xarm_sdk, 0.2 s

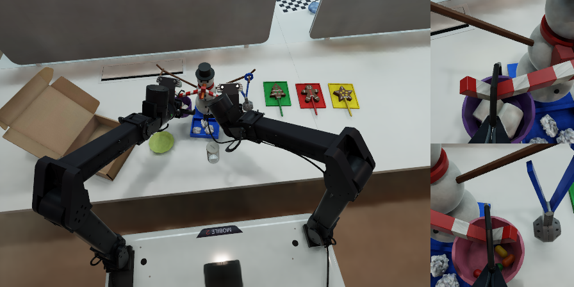R 411 -84 149, 80 -7 -59, -7 -100 2, 4. L 452 93 161, 77 -27 -57, -33 -94 0, 4. Camera -101 5 824, 49 -3 -87, -11 -99 -2
right.set_servo_cartesian([411.3, -84.2, 149.0, 178.5, -53.6, -3.0])
right.set_gripper_position(40)
left.set_servo_cartesian([451.7, 92.7, 160.9, -179.5, -55.0, -19.8])
left.set_gripper_position(44)

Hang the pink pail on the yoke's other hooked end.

right.set_servo_cartesian([411.2, -87.0, 152.0, 179.5, -54.5, -4.3])
right.set_gripper_position(214)
left.set_servo_cartesian([452.2, 91.6, 156.4, -179.6, -55.0, -19.3])
left.set_gripper_position(214)
